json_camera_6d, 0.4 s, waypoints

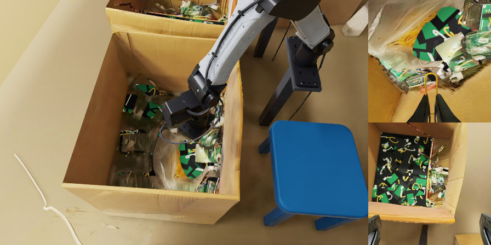R 140 -759 706, -47 38 80, 8 -88 47, 98. L 36 48 769, -3 58 81, 60 -64 48, 8. Camera 1014, 0 -45 -89
{"right": {"position": [0.140, -0.759, 0.706], "rotation": [-0.882, -0.277, -0.382, 0.075, -0.881, 0.467], "gripper": 0.098}, "left": {"position": [0.036, 0.048, 0.769], "rotation": [-0.798, -0.505, 0.328, 0.601, -0.638, 0.480], "gripper": 0.008}}

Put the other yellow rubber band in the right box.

{"right": {"position": [0.140, -0.759, 0.706], "rotation": [-0.881, -0.277, -0.382, 0.075, -0.881, 0.467], "gripper": 0.098}, "left": {"position": [0.042, -0.107, 0.719], "rotation": [-0.666, -0.637, 0.387, 0.744, -0.536, 0.399], "gripper": 0.004}}
